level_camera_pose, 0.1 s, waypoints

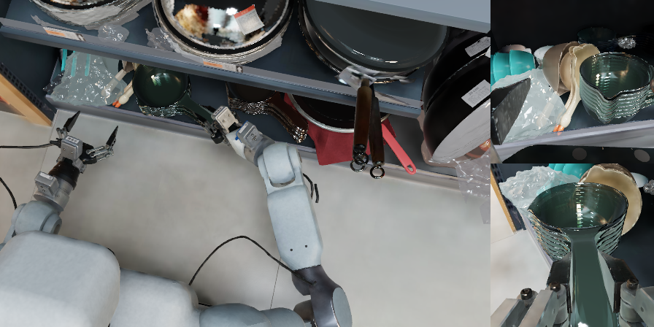R -120 1359 474, -68 44 59, 65 0 76, 24. L -362 1284 427, 35 24 91, 93 2 -37, 101. Camera 1524, 0 97 24, 100 0 0
R470840369432544559565500576024 L409821357535524591593502463101

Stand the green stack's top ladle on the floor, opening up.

R470830368431543558565500576000
